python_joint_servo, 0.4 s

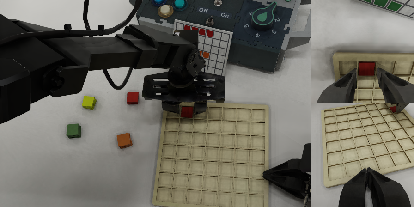R joints 9 43 67 -54 -67 -21, 190 -93 18, 23 81 -54, 96 -28 -1, 0. L joints -35 31 18 1 41 -34, 322 64 23, -1 1 -100, -5 -100 -1, 28. Camera 0 4 729, 42 16 -89, 7 -99 -14
right.servo_j([0.162, 0.755, 1.176, -0.937, -1.170, -0.361])
right.gripper.move(0.000)
left.servo_j([-0.617, 0.535, 0.317, 0.019, 0.712, -0.589])
left.gripper.move(0.028)

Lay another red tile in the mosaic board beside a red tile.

right.servo_j([0.166, 0.756, 1.173, -0.930, -1.157, -0.360])
left.servo_j([-0.485, 0.432, 0.389, 0.012, 0.736, -0.466])
left.gripper.move(0.048)
